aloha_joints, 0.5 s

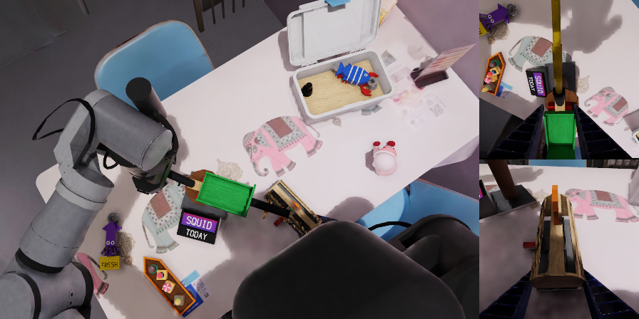R joints 61 -17 23 -114 1 -15 -93, 120 -178 32, 85 14 -51, 17 -99 0, 64. L joints -86 37 -53 -85 83 103 -15, 389 46 254, 0 0 -100, 61 -79 0, 43. Camera 174 7 1014, 20 -13 -97, -55 -83 0
[-1.494, 0.646, -0.926, -1.491, 1.453, 1.792, -0.256, 0.42, 1.068, -0.298, 0.409, -1.988, 0.013, -0.260, -1.623, 0.62]

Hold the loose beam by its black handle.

[-1.457, 0.644, -1.015, -1.486, 1.434, 1.687, -0.244, 0.39, 1.068, -0.298, 0.409, -1.988, 0.013, -0.260, -1.623, 0.49]
